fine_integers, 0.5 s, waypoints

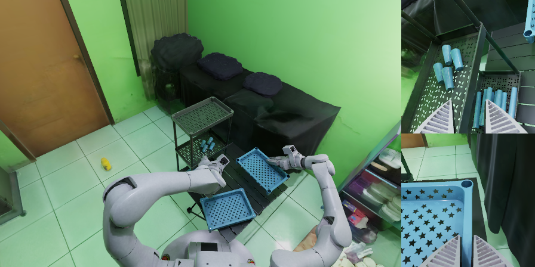R 675 -354 156, 54 49 -68, 63 -77 -6, 13. L 523 34 312, 77 4 -64, -44 -69 -58, 40. Camera -125 59 1187, 70 2 -72, 5 -100 2
67470,-35449,15572,-24813,-8570,-10417,1309,52254,3363,31199,-23542,9801,-10834,3954

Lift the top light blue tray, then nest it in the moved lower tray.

67468,-35444,15571,-24804,-8568,-10415,0,37680,-3678,19661,-25767,15401,-5982,4142
